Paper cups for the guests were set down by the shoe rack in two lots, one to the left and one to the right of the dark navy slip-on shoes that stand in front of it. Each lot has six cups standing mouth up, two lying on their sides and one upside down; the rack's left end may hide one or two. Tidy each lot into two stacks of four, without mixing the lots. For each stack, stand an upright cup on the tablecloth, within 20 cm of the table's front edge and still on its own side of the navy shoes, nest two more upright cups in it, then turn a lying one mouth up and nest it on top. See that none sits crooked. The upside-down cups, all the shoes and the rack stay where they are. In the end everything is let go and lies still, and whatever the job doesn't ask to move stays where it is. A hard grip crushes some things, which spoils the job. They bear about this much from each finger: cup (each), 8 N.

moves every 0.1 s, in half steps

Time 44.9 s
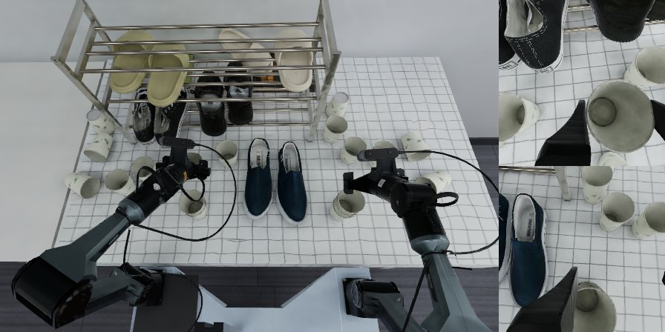C566 R575677320499585553600497507098 L453684335507580560599502487072

R548516563498478498500 L514412463504506496500
R546518559498478498500 L514418465504506496500
R550520560498478500500 L512426463502506496500
R556524560498476500500 L510434459502508496500
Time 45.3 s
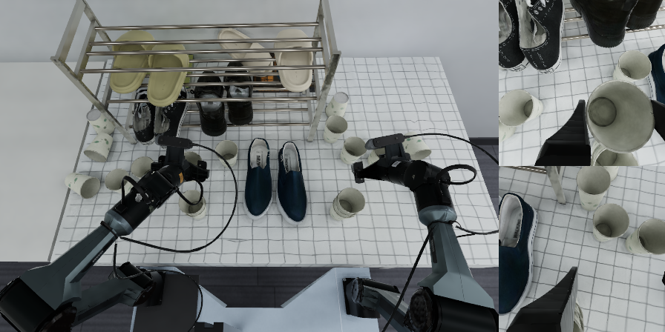C566 R583679330494586551598496519098 L454673329509579561599501484072

R560528561498474500500 L509436457502508498500
R560534557498472502500 L507450450500508498500
R561534555498472502500 L506464444498508498500
R557534548498474502500 L502474442498508496500
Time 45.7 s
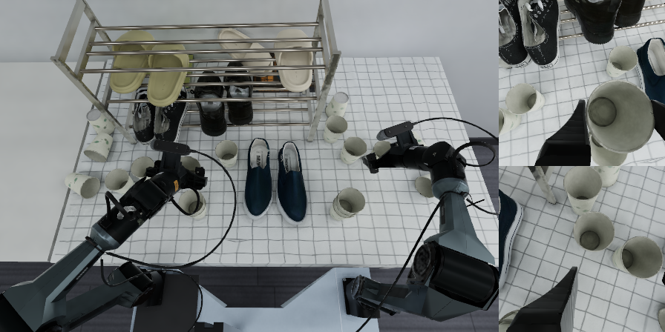C566 R593684340486586549594496534098 L455666322511579560598501480072

R541526534500482502500 L503480456500506496500
R533524526500484504500 L501492456498506498500
R530524523500486504500 L498498458496506498500
R530524521500488504500 L496500459496506498500
